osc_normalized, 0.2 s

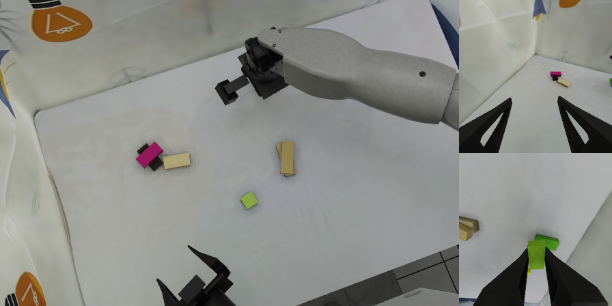R 613 -8 60, 0 -1 -100, 99 17 0, 26. L 310 286 171, 84 40 -37, 43 -90 0, 80. Camera 295 185 1251, 17 -6 -98, -35 -94 0

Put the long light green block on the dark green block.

[0.103, -0.034, -0.047, -0.003, -0.009, -0.119, 1.00, 0.000, 0.000, 0.000, 0.000, 0.000, 0.000, -0.78]
